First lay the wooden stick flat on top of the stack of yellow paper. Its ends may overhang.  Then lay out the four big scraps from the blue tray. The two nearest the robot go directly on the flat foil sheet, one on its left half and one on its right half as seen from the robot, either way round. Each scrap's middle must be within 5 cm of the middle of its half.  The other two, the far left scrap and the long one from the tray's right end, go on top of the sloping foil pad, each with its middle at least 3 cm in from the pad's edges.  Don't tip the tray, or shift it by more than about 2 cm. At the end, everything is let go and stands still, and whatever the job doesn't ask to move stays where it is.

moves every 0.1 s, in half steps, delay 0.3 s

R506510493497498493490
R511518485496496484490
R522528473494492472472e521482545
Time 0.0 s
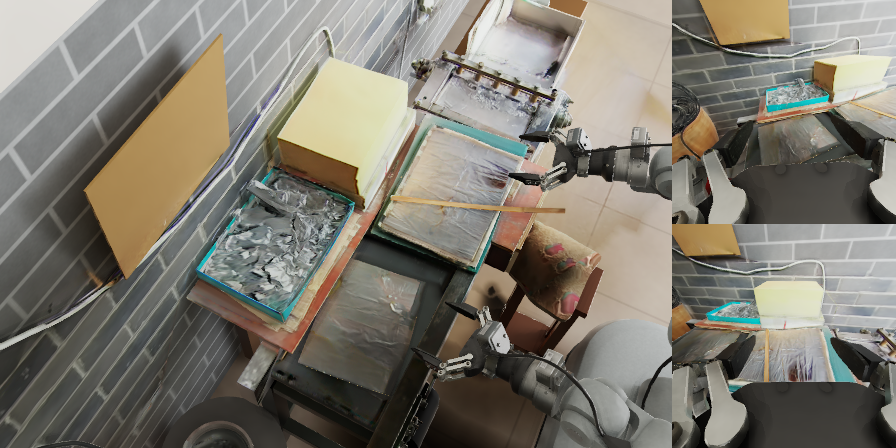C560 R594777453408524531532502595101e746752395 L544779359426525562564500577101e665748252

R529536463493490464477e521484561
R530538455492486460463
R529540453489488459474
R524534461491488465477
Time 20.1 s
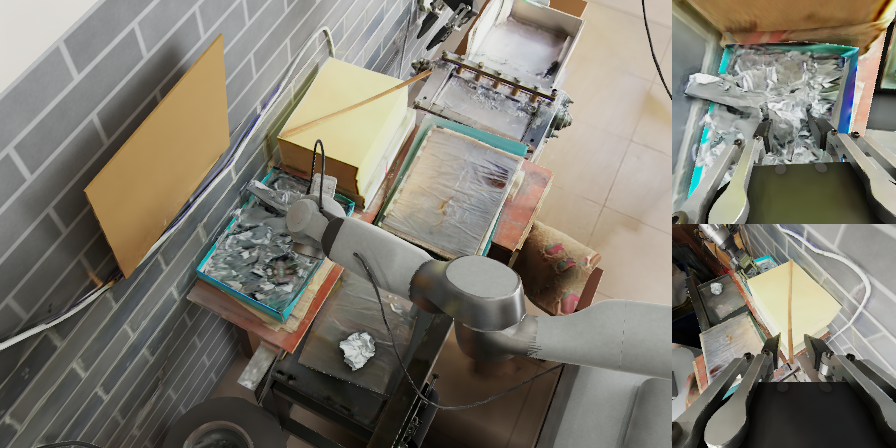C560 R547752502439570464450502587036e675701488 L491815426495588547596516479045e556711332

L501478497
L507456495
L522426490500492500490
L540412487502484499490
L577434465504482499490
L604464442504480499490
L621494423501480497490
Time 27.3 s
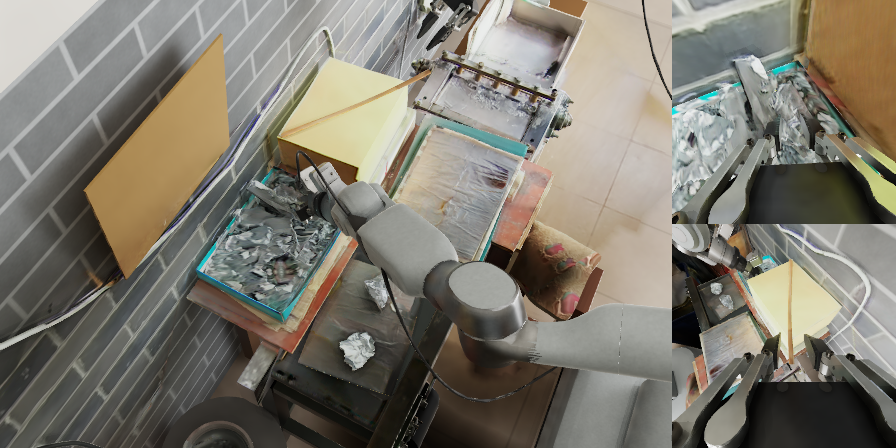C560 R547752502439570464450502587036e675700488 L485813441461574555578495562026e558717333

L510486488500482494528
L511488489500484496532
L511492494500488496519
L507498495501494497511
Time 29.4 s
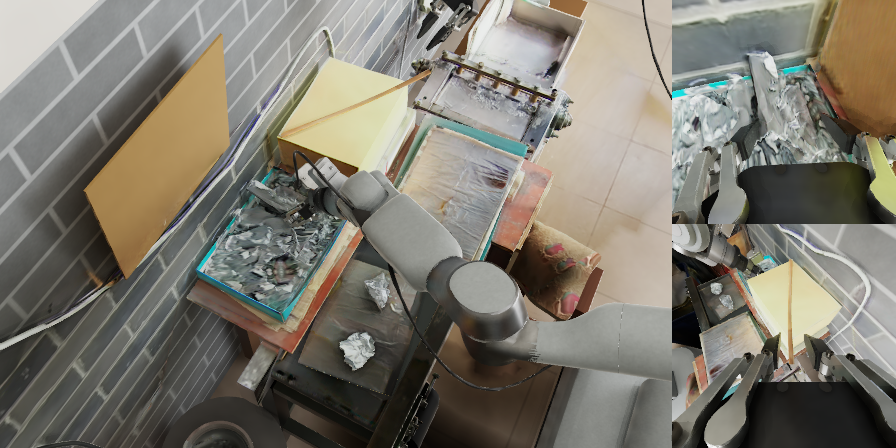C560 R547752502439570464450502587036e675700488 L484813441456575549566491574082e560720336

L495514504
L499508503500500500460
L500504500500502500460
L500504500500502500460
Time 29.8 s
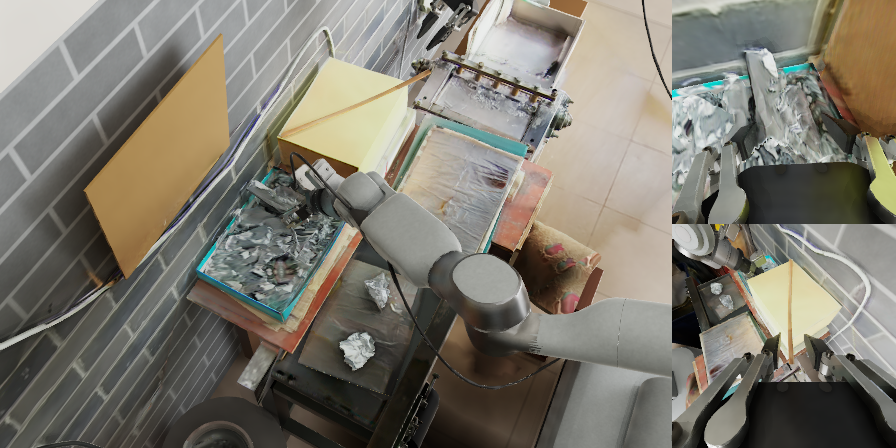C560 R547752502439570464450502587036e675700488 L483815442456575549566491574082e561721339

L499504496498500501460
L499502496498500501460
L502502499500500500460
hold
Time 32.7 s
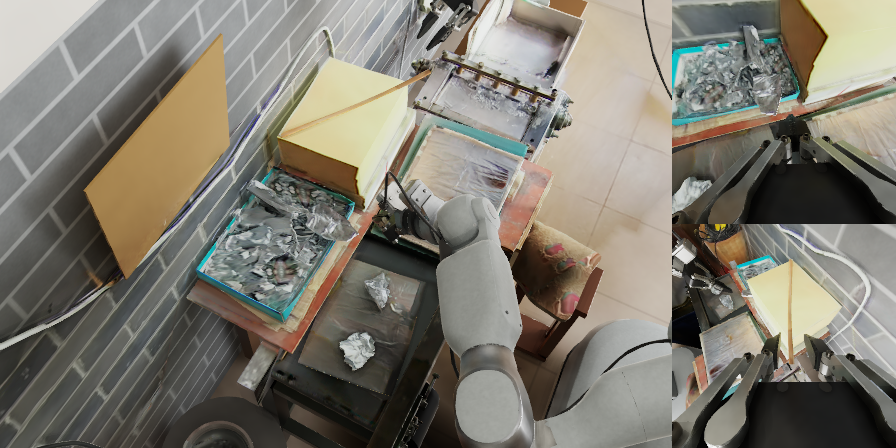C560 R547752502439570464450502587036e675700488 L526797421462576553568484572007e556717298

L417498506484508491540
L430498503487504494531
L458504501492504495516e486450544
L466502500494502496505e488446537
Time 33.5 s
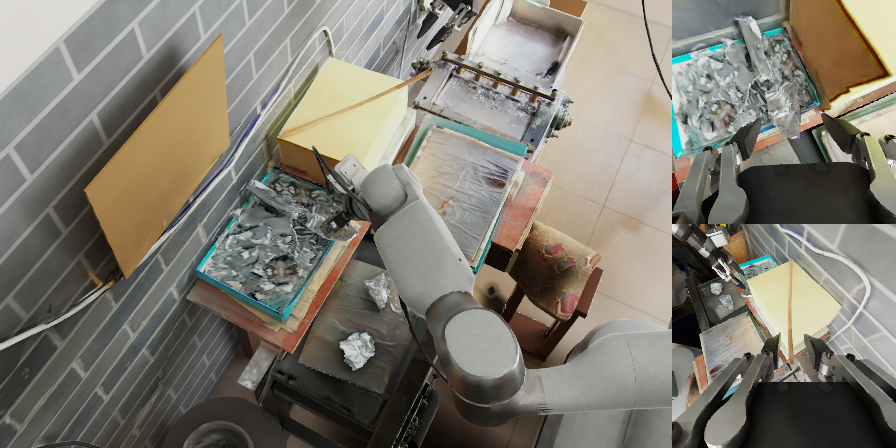C560 R547752502439570464450502587036e675700488 L507797423476587543573487567081e552706311

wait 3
L493524509
L489546515
L492544507499498498500
L491538504e500488530
L488530509e500480534
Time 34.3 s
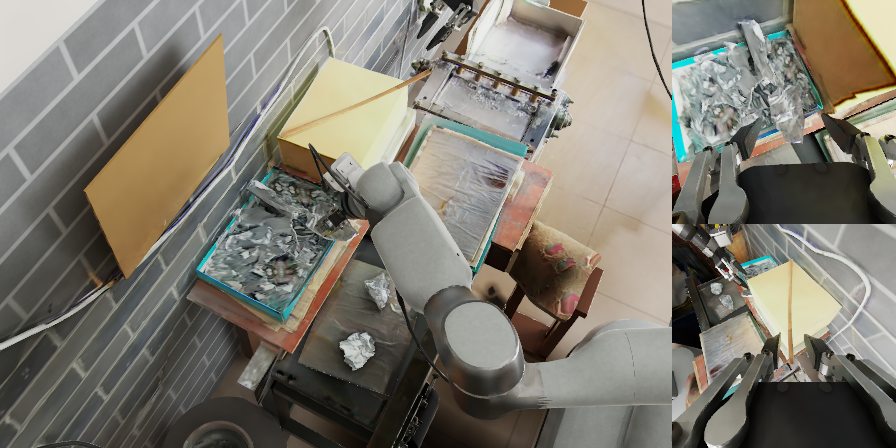C560 R547752502439570464450502587036e675700488 L505799425476587543573487567081e552705314

L488528507
L489522504
L493520505
L495518504e501490521
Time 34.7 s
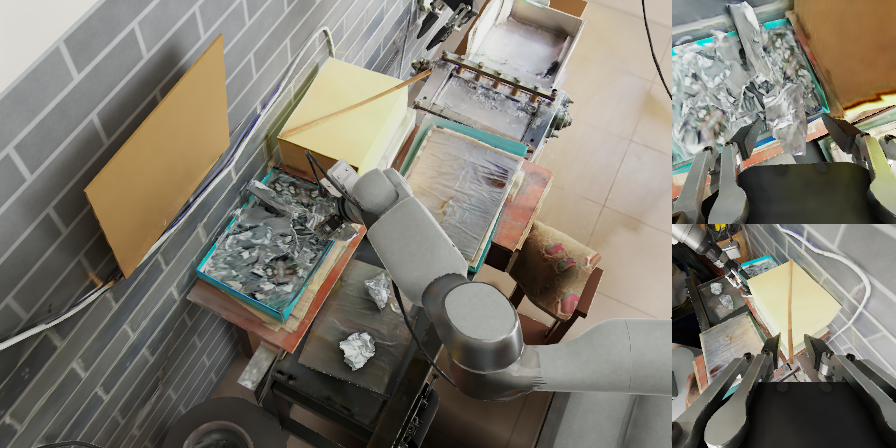C560 R547752502439570464450502587036e675700488 L504806427476587543572486568081e552705320

L497518503e500486522
L493514503
L493514503
L495514504
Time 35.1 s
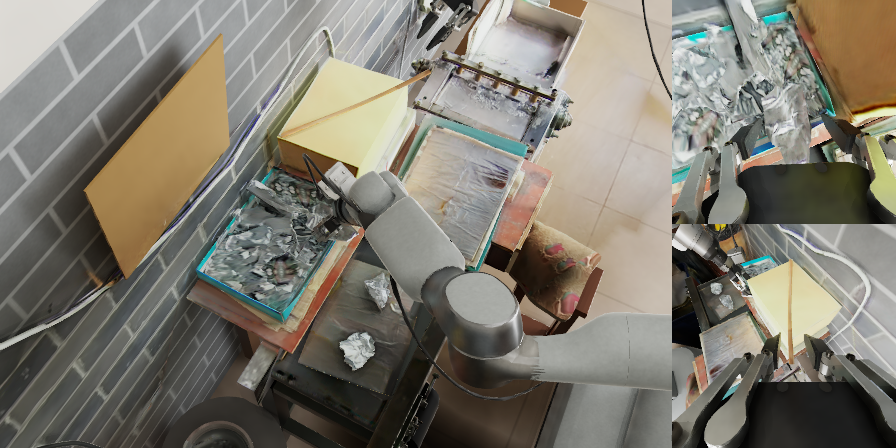C560 R547752502439570464450502587036e675700488 L503810428476587543572486568081e552705323

L498510501500500500460
L500506500500502500460e500492506
L500502500500502500460e500492506
L499502498498500501460
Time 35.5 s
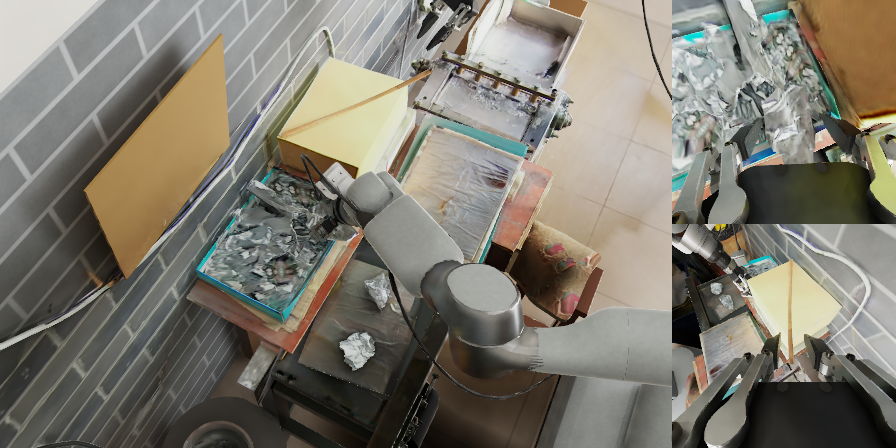C560 R547752502439570464450502587036e675700488 L502812429476587543572486568077e553705326

L501502497499500498460
L502502499499500498460
hold
hold
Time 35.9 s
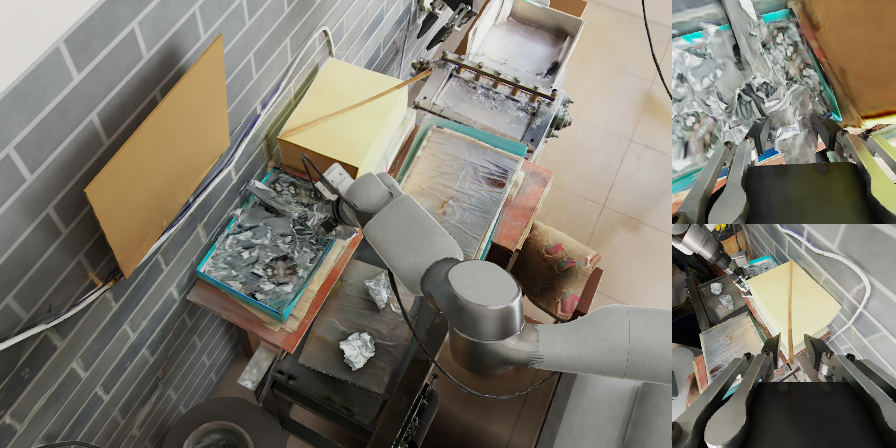C560 R547752502439570464450502587036e675700488 L502813429476587543572487568058e553704327

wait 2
L508480493
L514458486
L534432472505500502490
L551416464508498504490
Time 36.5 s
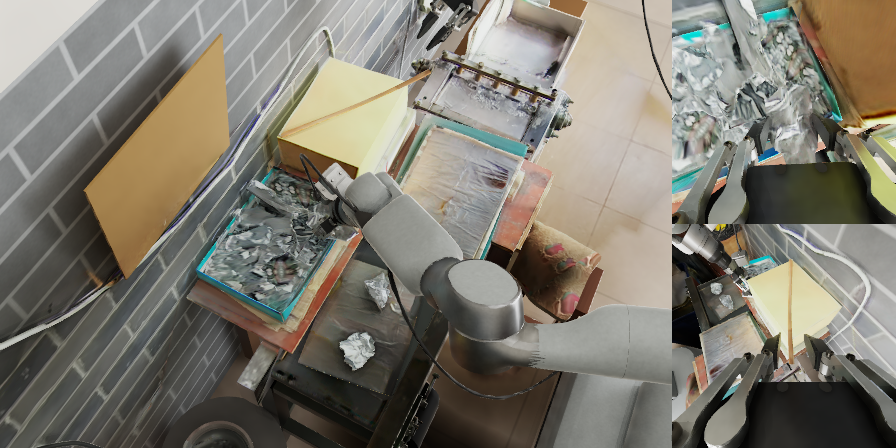C560 R547752502439570464450502587036e675700488 L502812429476587542572487568058e553703325

L589422458510500503490
L614426462512500504490
L637448479511500502490
L647462498511500502490
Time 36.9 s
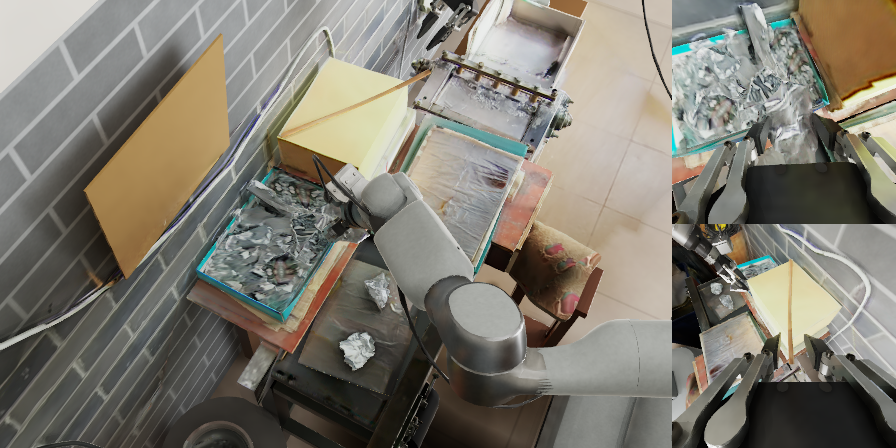C560 R547752502439570464450502587036e675700488 L508801421473586544571487570058e550697313

L639482546512502504490
L625500577512500504490
L616512600511500502490e506568583
L608514600510500503490e514578589
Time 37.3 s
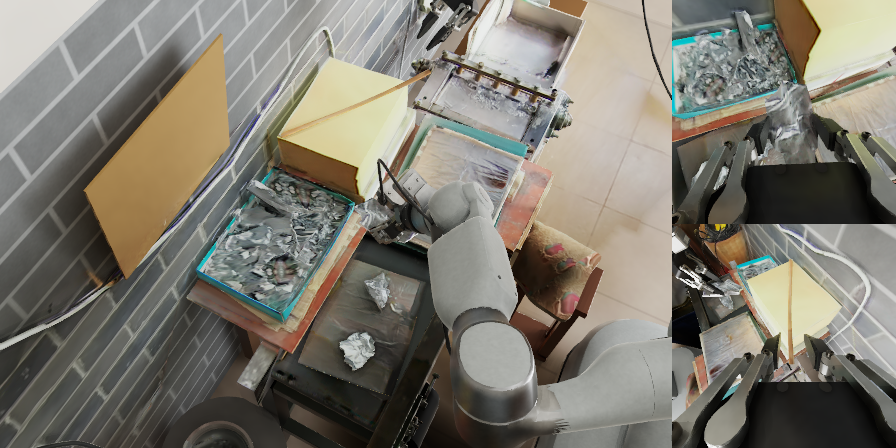C560 R547752502439570464450502587036e675700488 L532791418469581549569484570058e551695303

L602516603511498502490
L599514604511496502490
L592518598510496503490
L587520596510498505490e551580592
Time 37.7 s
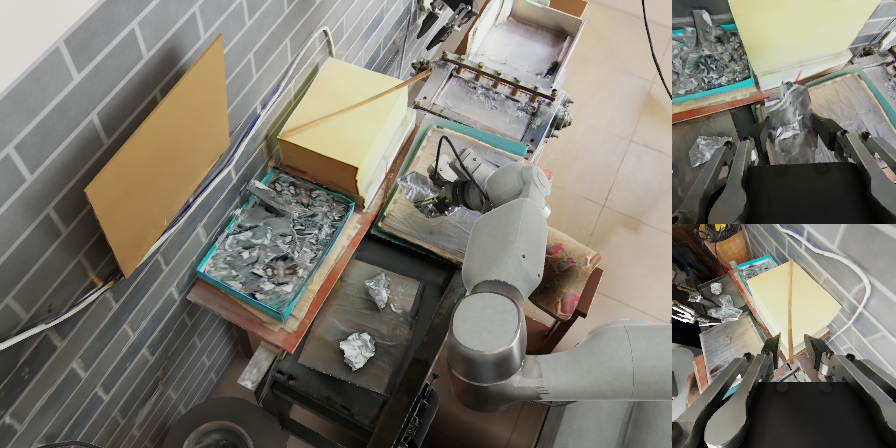C560 R547752502439570464450502587036e675700488 L556794439466576555569481570058e553708320

L559538567505498502490e549580556
L540558538
L509548518
L502536510
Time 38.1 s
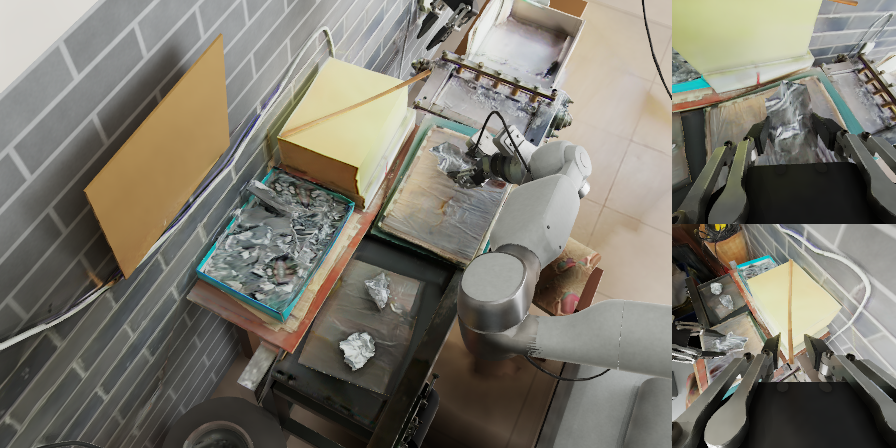C560 R547752502439570464450502587036e675700488 L574798457463572559569478569058e560719337

L498524505e515532494
L499516503e514532491
L500508500502498499528
L496502500503498501528
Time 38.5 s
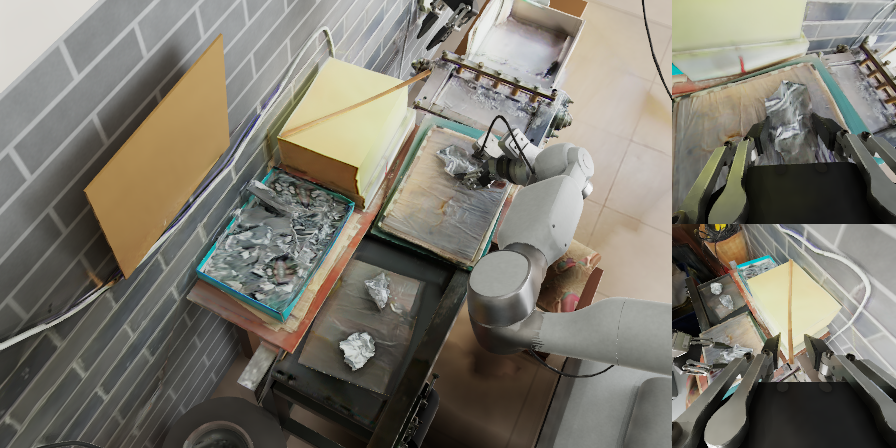C560 R547752502439570464450502587036e675700488 L575805459463572559568478570058e564726341

L496500500503498501525
L496500500500500500509
L496500500
L496498500
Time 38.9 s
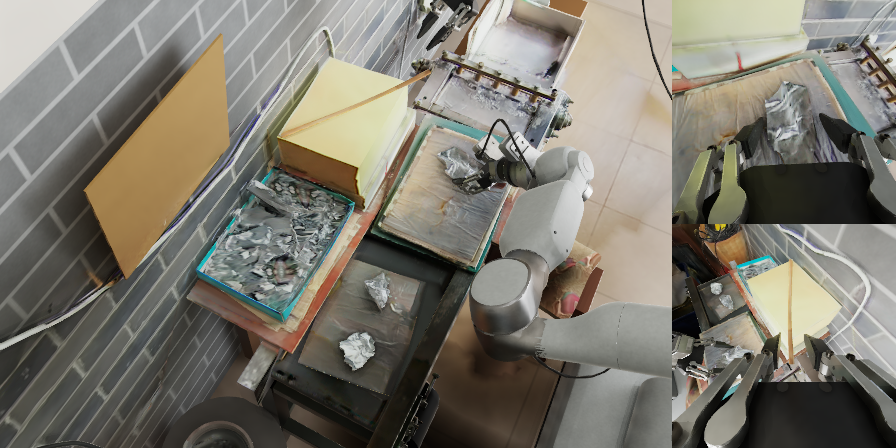C560 R547752502439570464450502587036e675700488 L575807460463571559568478570080e566730340

L496498500
hold
hold
hold
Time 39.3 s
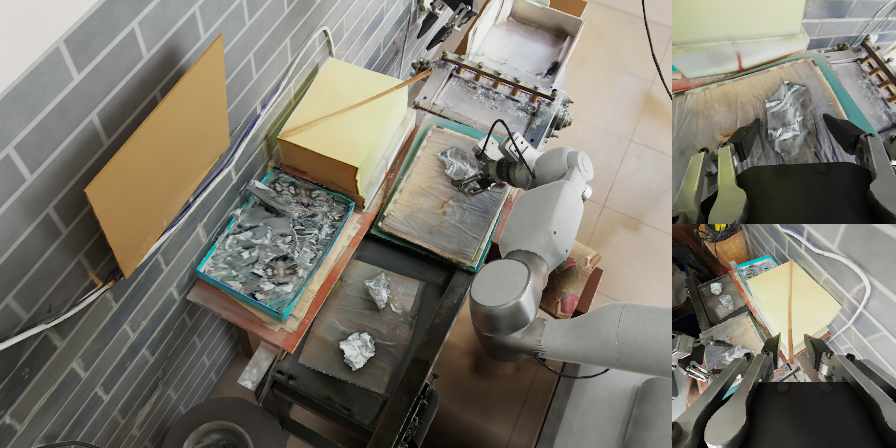C560 R547752502439570464450502587036e675700488 L575807459463572559568478570085e566729340

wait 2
L500476494500496500500
L501452487499494503500
L483430477499490503500
L463424465499488503500e483486472
L425444443498484505500e477494445
L411468427498484505500
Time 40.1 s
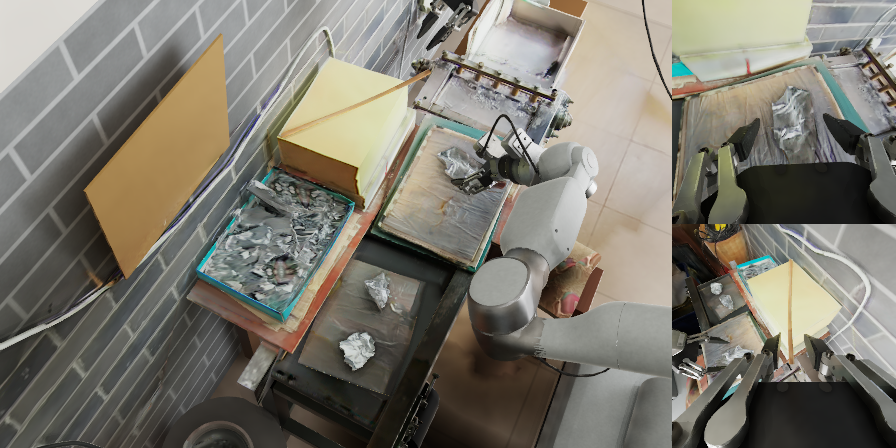C560 R547752502439570464450502587036e675700488 L574802457460572557566479573085e565728339

L402494411498484505500
L401500407498484505500
L402506409495482504500
L399506414495482504500e493502426
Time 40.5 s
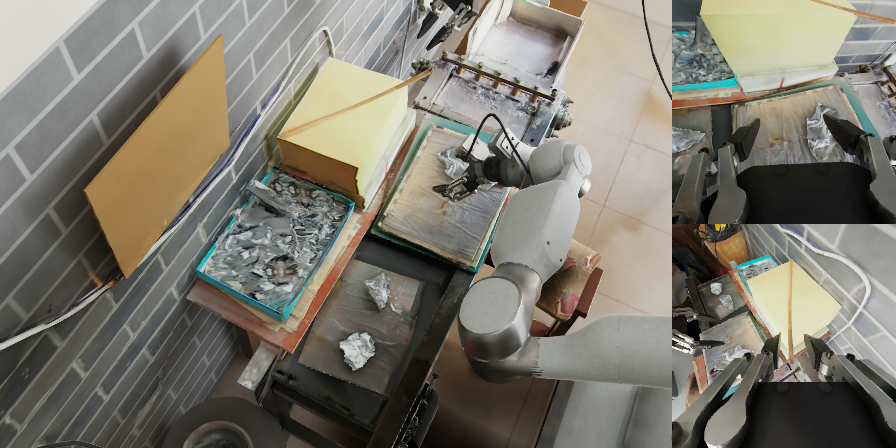C560 R547752502439570464450502587036e675700488 L559793445451571550558483580085e560725329

L390510428498482505500e498506439
L382516435498482505500
L372520454495482504500
L365518470493480505500
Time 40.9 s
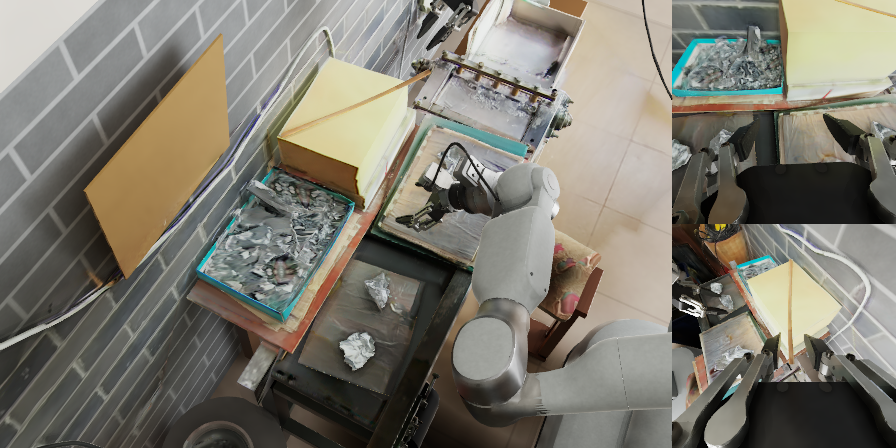C560 R547752502439570464450502587036e675700488 L536794426443571541547487587085e557723314

L360518484496480506500
L361520494496482506500e510518537
L367520492496482506500e512522544
L378522492497482503500
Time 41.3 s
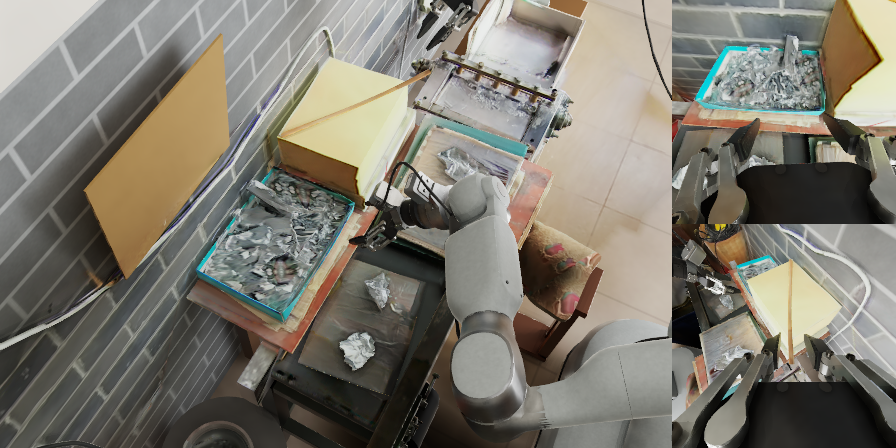C560 R547752502439570464450502587036e675700488 L510798419436570532536491593085e557723312

L405518493497486503500
L427510493497488503500
L454506498496494501500
L468504501498496501500
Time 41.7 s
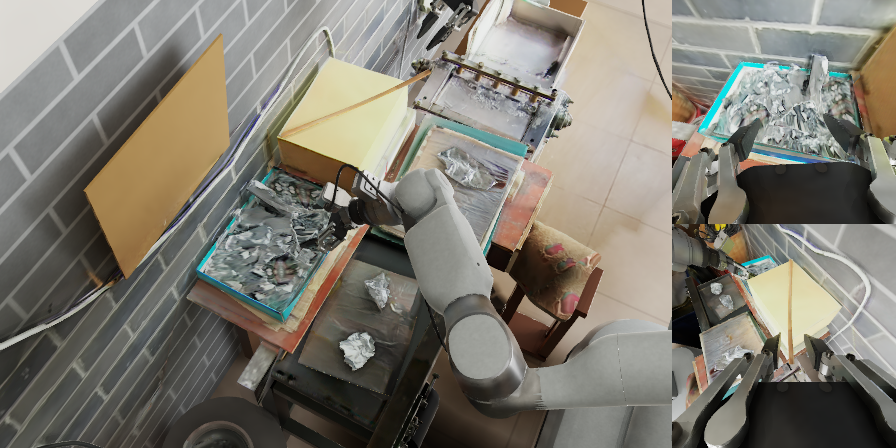C560 R547752502439570464450502587036e675700488 L489801419431568524528494596085e558725319

L483502500
L496502501
hold
L501500504
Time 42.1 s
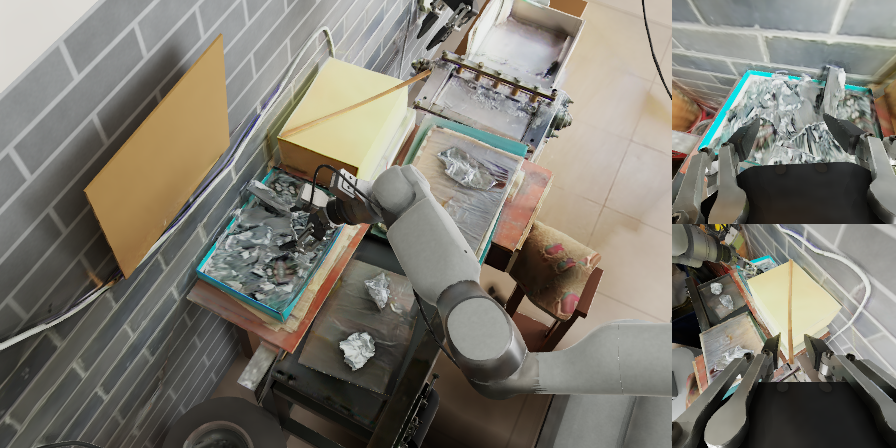C560 R547752502439570464450502587036e675700488 L480803418429568520524496597085e559725324

hold
L501500504
hold
hold
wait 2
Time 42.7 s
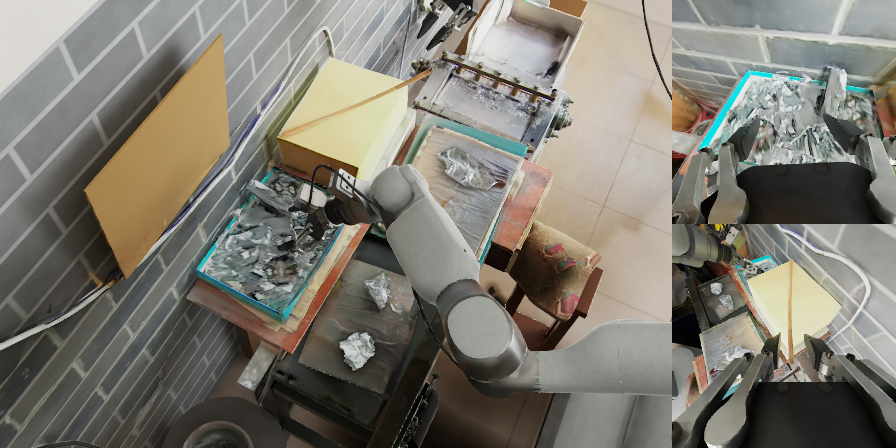C560 R547752502439570464450502587036e675700488 L480803419429568520523495597085e559725326

L484516504
L469532507
L460540500
L462542495
L474528493
L481524494
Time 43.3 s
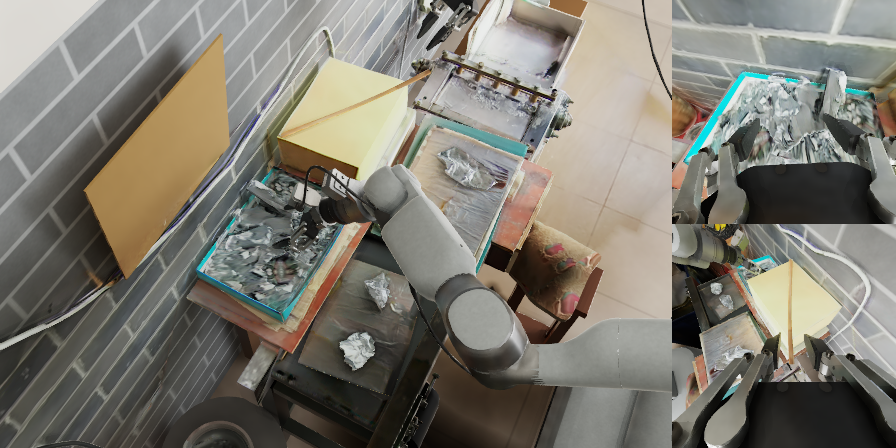C560 R547752502439570464450502587036e675700488 L475807421430568521524494597085e560726329

L480522499
L482522498
L485518495
L487516494
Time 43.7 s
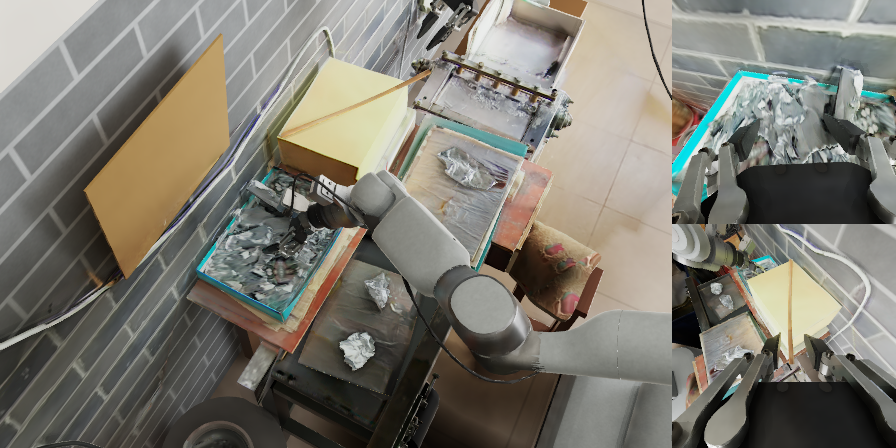C560 R547752502439570464450502587036e675700488 L471811421430568521524495597085e562727334

L490514497
L490514497
L489514498
L490512497
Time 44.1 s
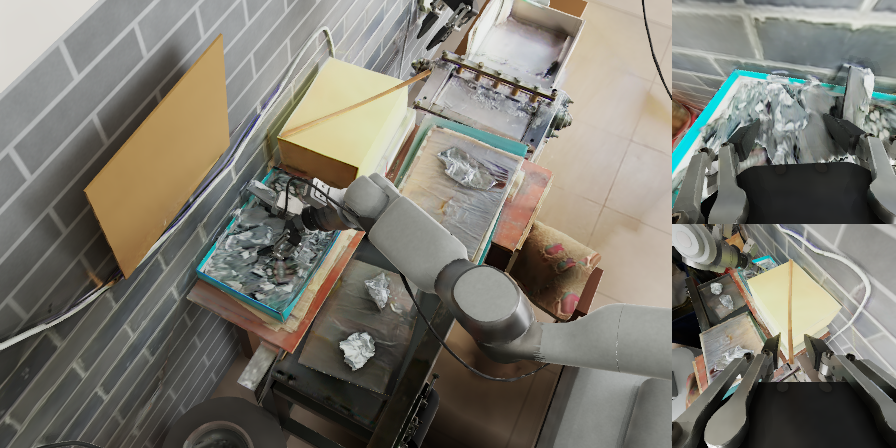C560 R547752502439570464450502587036e675700488 L468814422430568521523495597085e564727338

L496508495498500501460
L499504496498500501460
L500504496498500501460
L501504497500500500460
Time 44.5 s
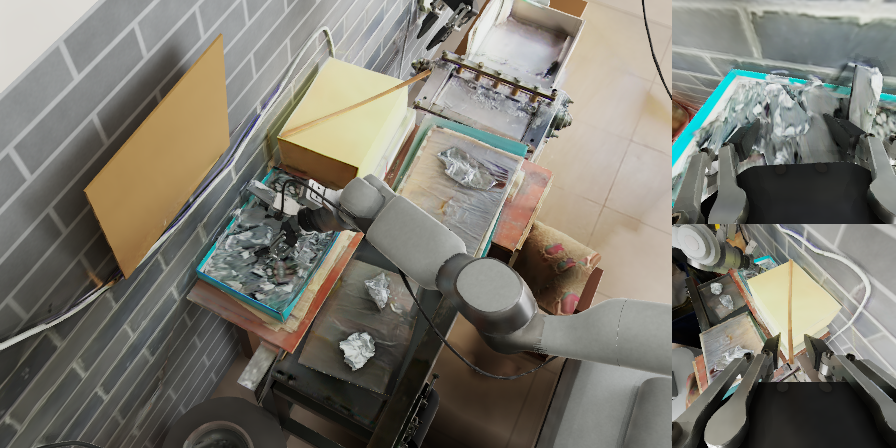C560 R547752502439570464450502587036e675700488 L466815422429568521523495597081e566728342

L501502497500500500460
L499502498500500500460
hold
hold
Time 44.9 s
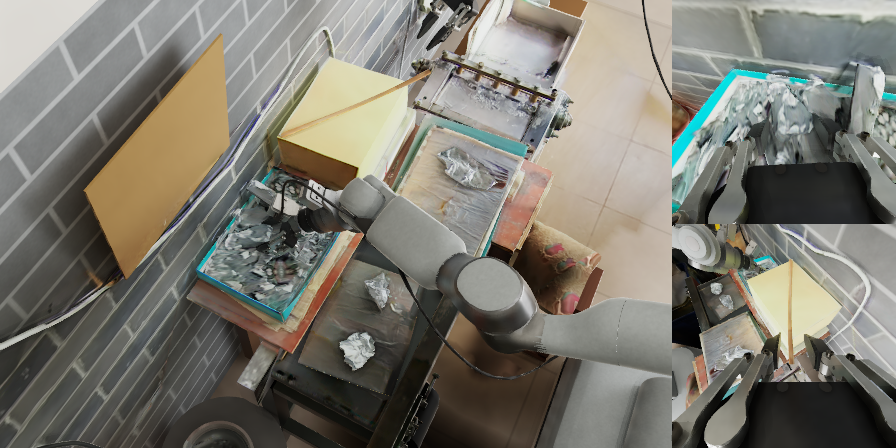C560 R547752502439570464450502587036e675700488 L466816422429568520523495597057e566728342

hold
hold
hold
L506480498
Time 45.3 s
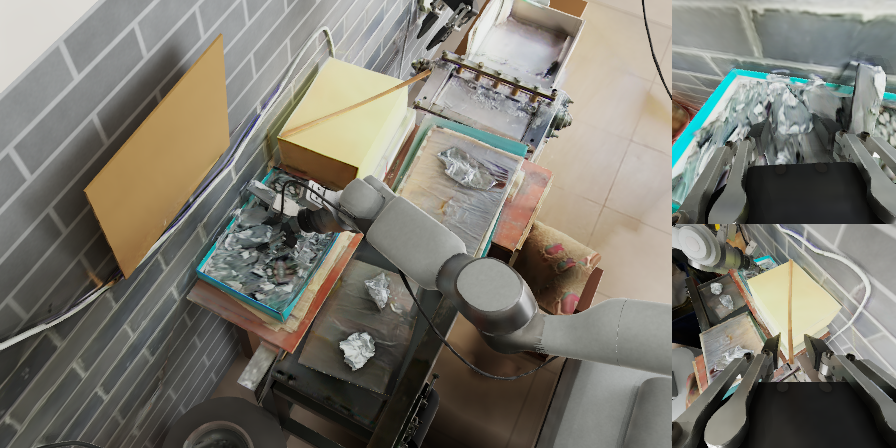C560 R547752502439570464450502587036e675700488 L466816421429568520523495597057e565727340

L514458497
L537432503502506499490
L560416512506514498490
L595422520507520497490
L619430526510522498490
L637458536509524496490e501518427
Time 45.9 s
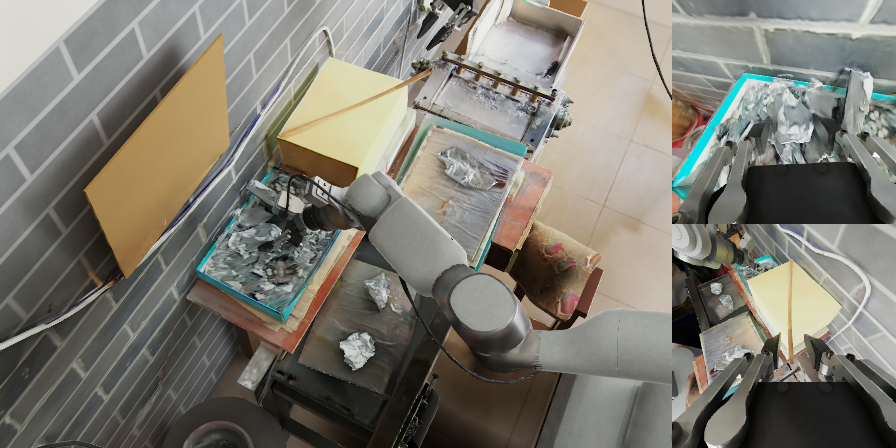C560 R547752502439570464450502587036e675700488 L471808419430568520524496597057e561726332

L643480534507522497490e511532445
L645496529507520495490
L643494528507520495490
L638490525507520497490
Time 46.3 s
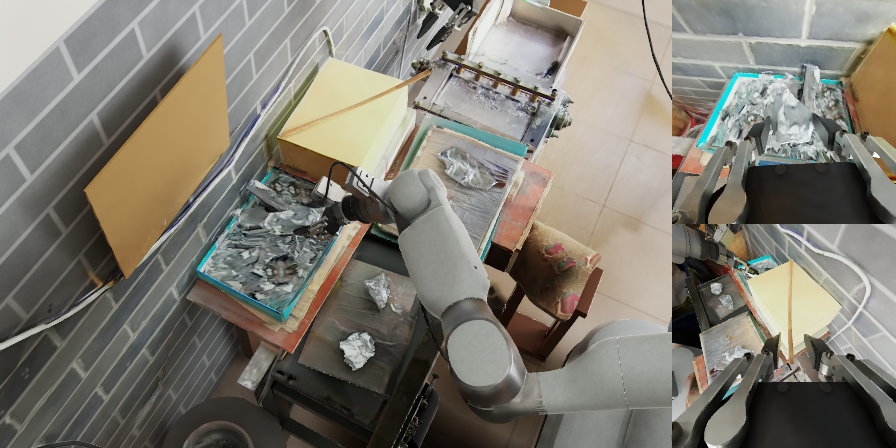C560 R547752502439570464450502587036e675700488 L496797422435568534538491592057e558725314

L640494525507522497490
L641496524507522497490e522536479
L639496523505520496490e525542486
L641496522507520495490
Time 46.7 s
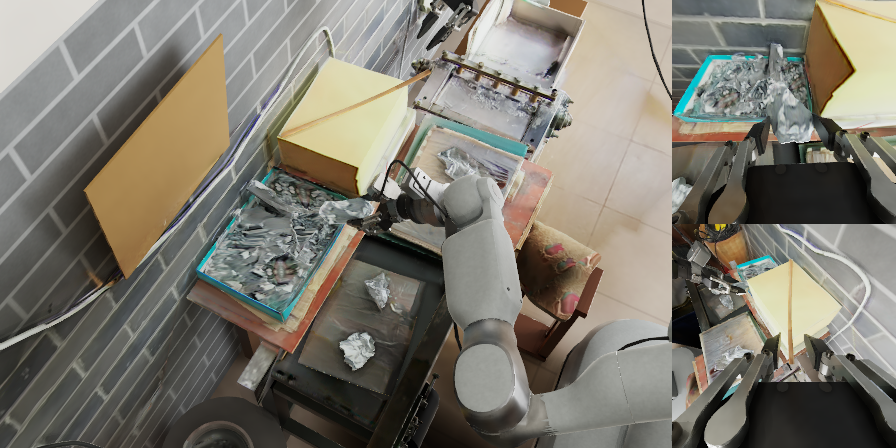C560 R547752502439570464450502587036e675700488 L519797427440567544548487586057e560730309

L640490527507520497490
L627518525507520495490
L612544526507520495490
L570560515503514497490e530540500
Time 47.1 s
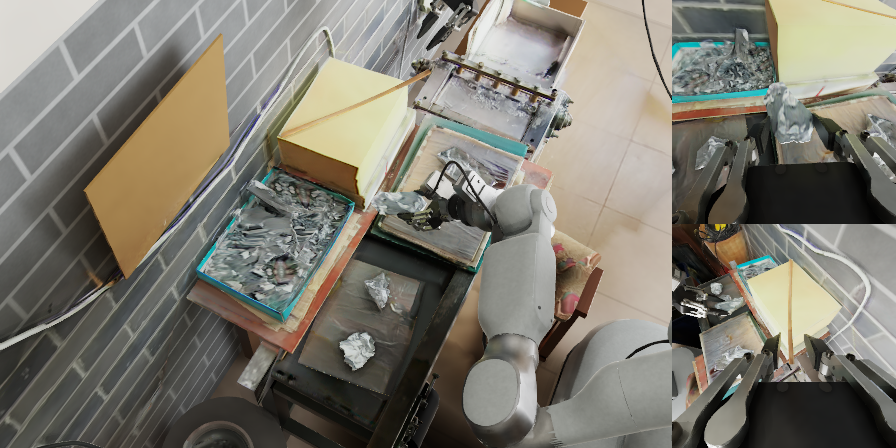C560 R547752502439570464450502587036e675700488 L545796430448566554559483579057e564736306

L545560511501510497490e528536500
L517548504
L506532504
L501520504
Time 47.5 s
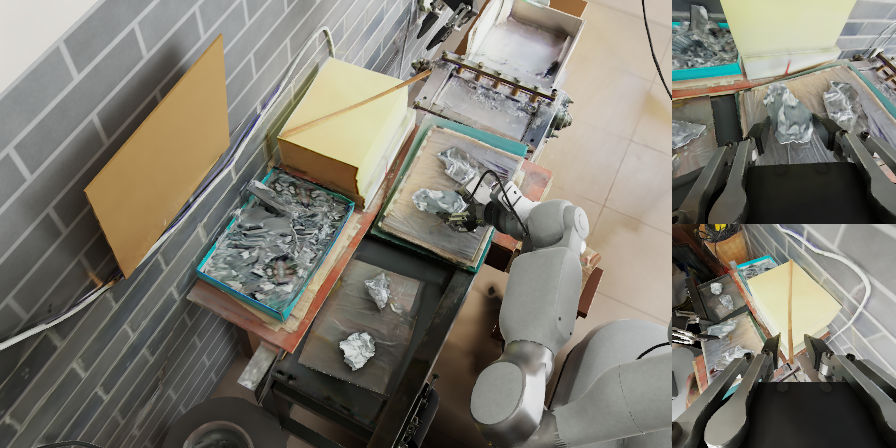C560 R547752502439570464450502587036e675700488 L564804435456565562568478570057e568742307

L501514504
L501506502501500502528
L501500502500500500528
L501498502500500500525
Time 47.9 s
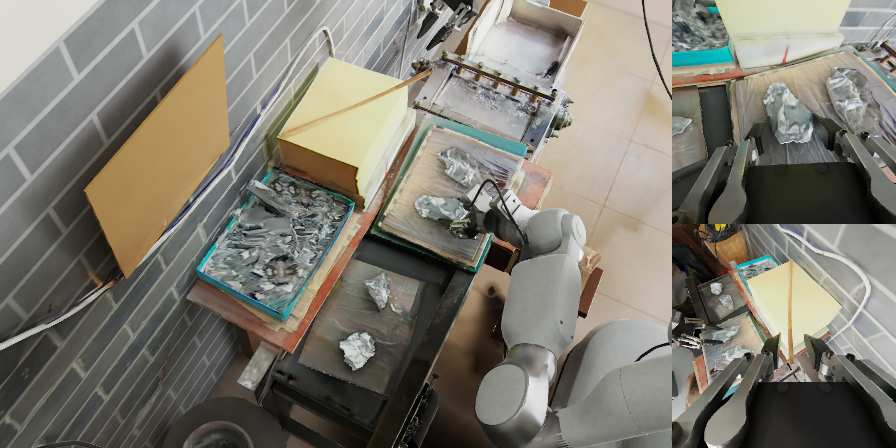C560 R547752502439570464450502587036e675700488 L565811435457565562568478570057e571745307

L499496503500500500509
L497496503
L499496503
L499496503
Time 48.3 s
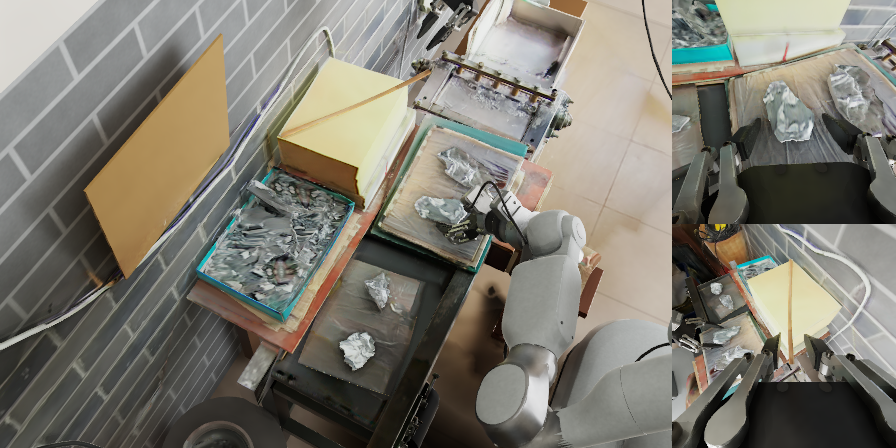C560 R547752502439570464450502587036e675700488 L566811435457565562568478570084e571745307

L499498503
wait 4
L500478494
L502456489
L506428476
L511414466
L517408455
L522408449e499488451
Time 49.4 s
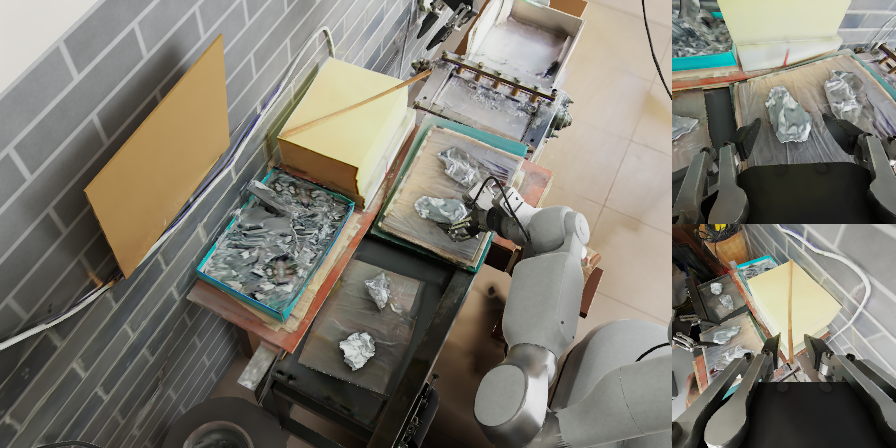C560 R547752502439570464450502587036e675700488 L566806433457566562568479570084e570744306

L520426456e504496458
L518446468
L511466479
L509476484
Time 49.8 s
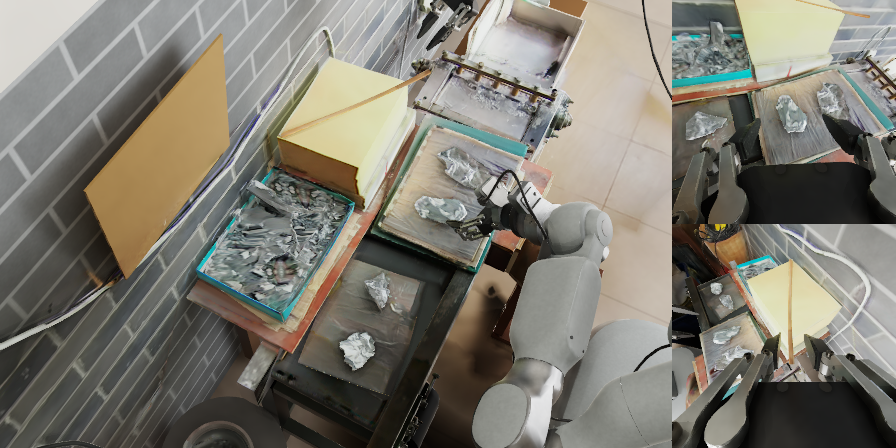C560 R547752502439570464450502587036e675700488 L568787424457565562568479570084e568740298

L503486490
L502494495
hold
hold
